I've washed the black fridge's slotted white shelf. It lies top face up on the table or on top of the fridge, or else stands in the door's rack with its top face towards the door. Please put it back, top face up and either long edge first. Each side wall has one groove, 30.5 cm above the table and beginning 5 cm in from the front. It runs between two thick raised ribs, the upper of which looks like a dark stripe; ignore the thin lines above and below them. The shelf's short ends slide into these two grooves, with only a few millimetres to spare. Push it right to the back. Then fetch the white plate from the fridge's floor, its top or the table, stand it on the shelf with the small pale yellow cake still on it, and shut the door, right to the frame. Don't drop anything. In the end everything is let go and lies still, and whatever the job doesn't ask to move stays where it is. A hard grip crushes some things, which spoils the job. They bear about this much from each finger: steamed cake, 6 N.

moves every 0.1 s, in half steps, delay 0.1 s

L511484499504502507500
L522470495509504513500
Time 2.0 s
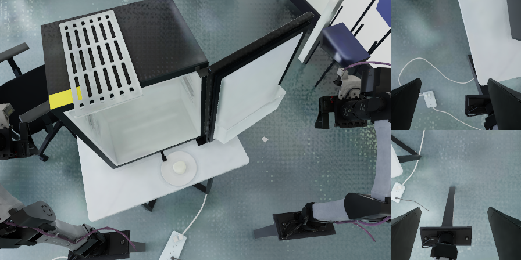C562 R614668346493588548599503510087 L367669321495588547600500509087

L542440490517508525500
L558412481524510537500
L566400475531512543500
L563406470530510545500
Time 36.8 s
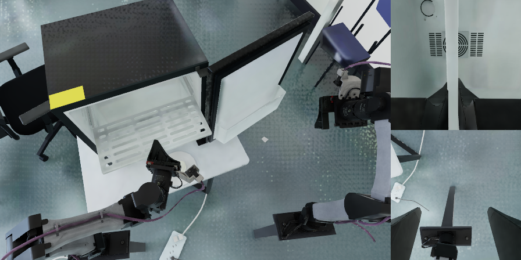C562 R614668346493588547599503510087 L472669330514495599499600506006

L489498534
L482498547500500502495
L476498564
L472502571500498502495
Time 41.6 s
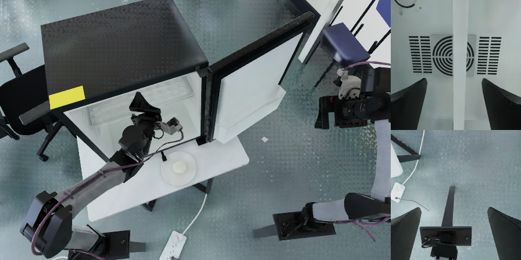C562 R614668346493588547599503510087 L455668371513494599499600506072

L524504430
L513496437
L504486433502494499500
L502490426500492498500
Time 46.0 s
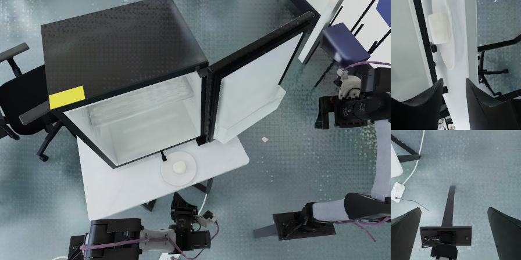C562 R614668346493588547599503510087 L484739301507532594503595467029

L479498517507498514500
L479498511506500516500
L480498507505500514500
L480498507505498512500
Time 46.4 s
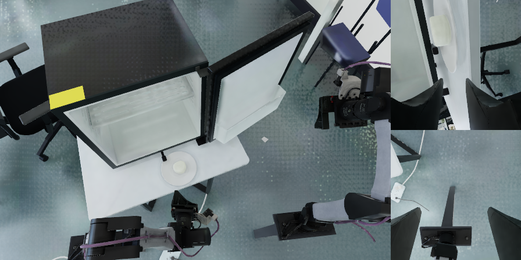C562 R614668346493588547599503510087 L484739303507532595501595468029

L482498508506498510500
L482498508506498510500
L484496506504498507500
L489496503505498505500
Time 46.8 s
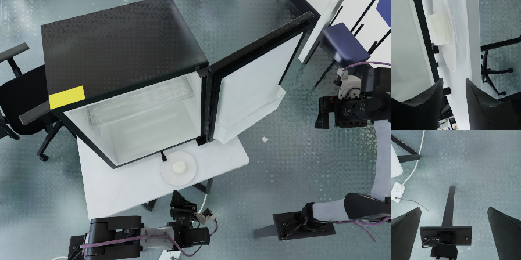C562 R614668346493588547599503510087 L483739303506531595498595469029

L495496503
L498496501
hold
hold
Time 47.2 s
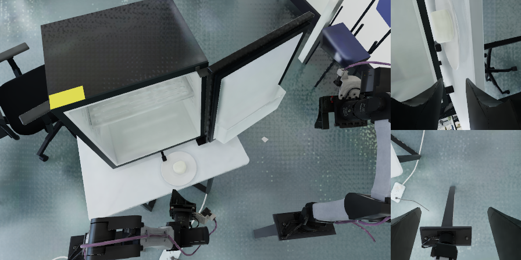C562 R614668346493588547599503510087 L482739304505530595497596471029

hold
hold
L504504509
L510508517
L513512524
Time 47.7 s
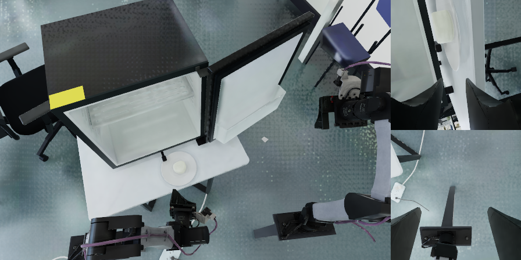C562 R614668346493588547599503510087 L482739305504529596500596471029

L511514523
L509516521497502505500
L508520518497504505500
L507522522495504505500
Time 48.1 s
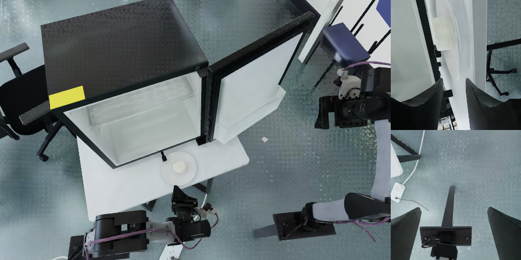C562 R614668346493588547599503510087 L483741309503527596500596473029

L506520524494506507500
L505514528494506507500
L506510526494506507500
L507510520492506506500
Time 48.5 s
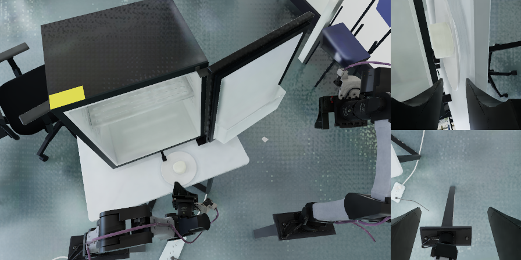C562 R614668346493588547599503510087 L483742313502527596501596473029

L508510516492508506500
L513508516493508502500
L511508515493508502500
L511510515493506502500
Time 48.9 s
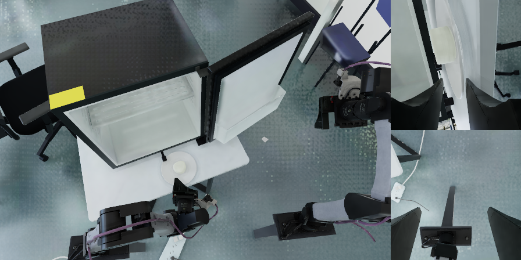C562 R614668346493588547599503510087 L483742317502527596499596473029

L510510511493506502500
L513508505494506500500
L514508501494508499500
L515508499495508497500
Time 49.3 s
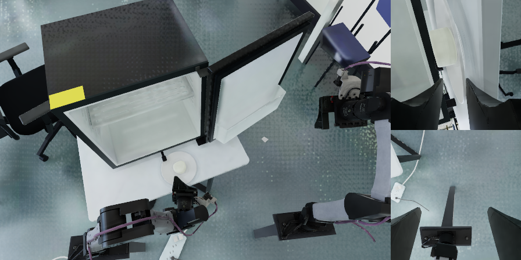C562 R614668346493588547599503510087 L482742318502528596497596472029

L513508497495506497500
L511508497494506499500
L510508494496504499500
L510508494496504499472
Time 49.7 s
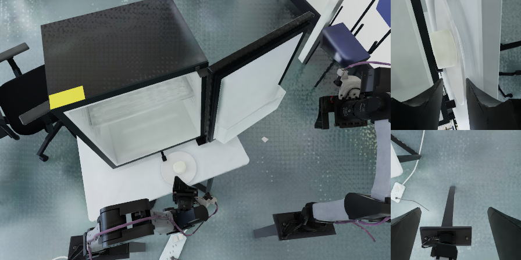C562 R614668346493588547599503510087 L483742319503528596497596472029

L510506494496504499472
L509500496499502496489
L509492498
L507494498
